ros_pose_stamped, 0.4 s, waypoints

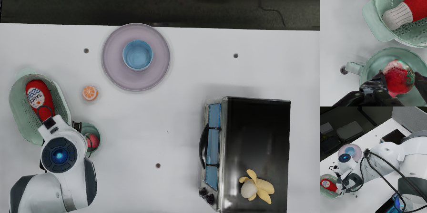R 424 291 125, 2 20 -98, 99 -11 0, 38. Camera 497 33 1061, 5 -3 -100, 1 -100 3
pose: {position: {x: 0.4245, y: 0.2912, z: 0.1250}, orientation: {x: -0.742, y: -0.663, z: -0.077, w: 0.068}}
gripper: {position: 0.0379}

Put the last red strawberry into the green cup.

pose: {position: {x: 0.4255, y: 0.2934, z: 0.1161}, orientation: {x: -0.742, y: -0.663, z: -0.078, w: 0.068}}
gripper: {position: 0.0000}
